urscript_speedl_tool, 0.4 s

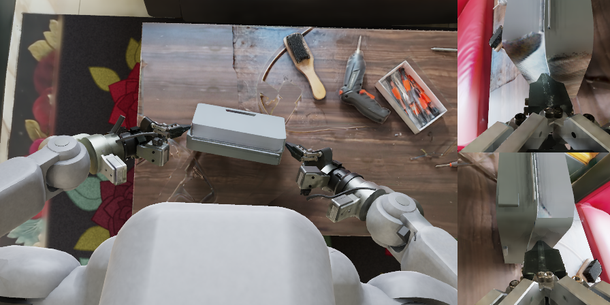R 129 1229 224, -60 54 59, 13 -66 74, 0. L -89 1227 263, 76 54 36, -12 66 -74, 0. Camera 1353, 0 99 16, 100 0 0

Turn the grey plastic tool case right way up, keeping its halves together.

speedl(in_tool([0.012, -0.108, -0.013, -0.18, 0.00, -0.18]), a=5) # right
rq_move(255) # right
speedl(in_tool([0.013, 0.108, -0.014, 0.16, -0.01, 0.18]), a=5) # left
rq_move(255) # left
